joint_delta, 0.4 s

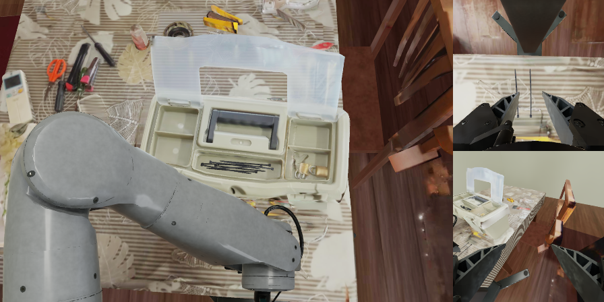R joints 15 57 -8 -129 54 31 50, 256 -395 266, 77 31 -56, 39 -92 3, 78. L joints -9 -83 39 -120 -3 18 -50, 204 -6 19, 0 1 -100, 0 100 1, 41. Camera 161 10 859, 33 7 -94, 2 -100 -6

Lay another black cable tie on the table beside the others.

L436572421446396573449501
